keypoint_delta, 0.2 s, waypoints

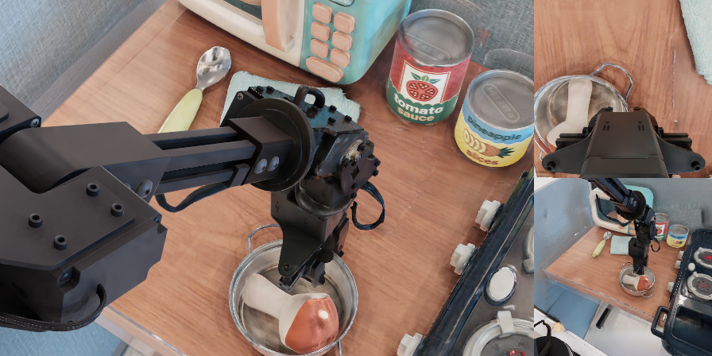R 39 582 300, 0 100 0, 55 0 84, 23. Camera 610, 0 84 54, 100 0 0

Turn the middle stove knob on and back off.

R503463506501499490506501498
